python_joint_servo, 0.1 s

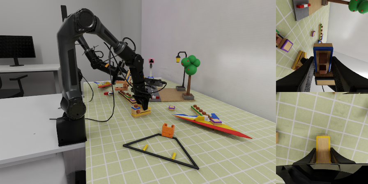R joints 18 93 -52 -3 38 8, 307 -202 42, 22 5 -97, 21 -98 -1, 31. L joints -46 88 -33 -7 -35 -101, 292 -4 148, 69 -66 -30, 37 -4 93, 31. Camera 32 -842 319, 35 89 -28, 93 -36 1
right.servo_j([0.320, 1.618, -0.899, -0.045, 0.672, 0.134])
right.gripper.move(0.031)
left.servo_j([-0.798, 1.540, -0.569, -0.124, -0.618, -1.756])
left.gripper.move(0.031)

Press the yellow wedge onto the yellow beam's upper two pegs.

right.servo_j([0.319, 1.680, -0.868, -0.040, 0.698, 0.126])
right.gripper.move(0.000)
left.gripper.move(0.000)
